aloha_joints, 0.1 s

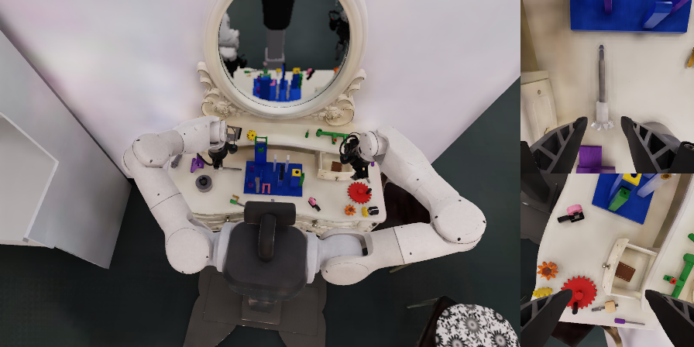R joints -107 26 106 -112 26 9 63, 387 -307 232, 20 10 -98, 94 28 21, 82. L joints 153 56 -126 -88 -50 29 -47, 460 219 82, 3 0 -100, -100 -2 -3, 38. Camera -199 12 1242, 47 2 -88, 6 -100 1
[2.678, 0.973, -2.196, -1.530, -0.865, 0.505, -0.817, 0.46, -1.859, 0.460, 1.842, -1.961, 0.455, 0.159, 1.107, 1.00]

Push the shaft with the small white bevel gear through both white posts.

[2.698, 0.983, -2.203, -1.515, -0.877, 0.517, -0.804, 0.45, -1.859, 0.460, 1.842, -1.961, 0.455, 0.159, 1.107, 1.00]
